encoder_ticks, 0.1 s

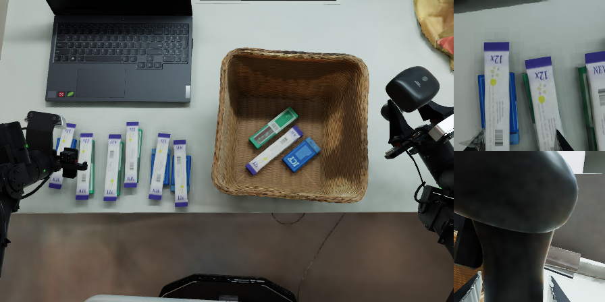R joints -16 111 54 75 -48 13, 496 -295 224, 81 57 17, 58 -82 0, 46. L joints 15 94 69 -40 8 20, 378 393 90, 43 -3 -90, -9 -100 -1, 50. Camera 214 24 914, 23 1 -97, 6 -100 0
1868,3311,2665,2899,1498,2192,46,2216,3120,2836,1596,2136,2279,50

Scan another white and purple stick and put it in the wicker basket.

1868,3311,2665,2899,1498,2192,1,2262,3154,2802,1663,2162,2313,50
